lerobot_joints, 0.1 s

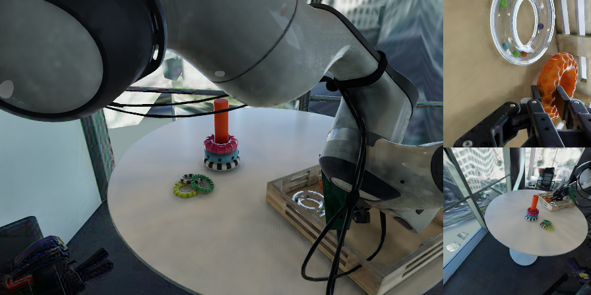R joints -34 61 16 -74 50 133 -23, 767 -181 39, 47 58 -66, 42 52 75, 23. Camera 203 -438 458, 55 69 -48, 78 -63 0
{"j1.pos": -34.5, "j2.pos": 61.2, "j3.pos": 15.5, "j4.pos": -73.6, "j5.pos": 49.8, "j6.pos": 132.7, "j7.pos": -23.1, "grip.pos": 26}

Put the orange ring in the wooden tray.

{"j1.pos": -34.7, "j2.pos": 61.2, "j3.pos": 15.6, "j4.pos": -73.4, "j5.pos": 50.0, "j6.pos": 132.4, "j7.pos": -22.7, "grip.pos": 0}
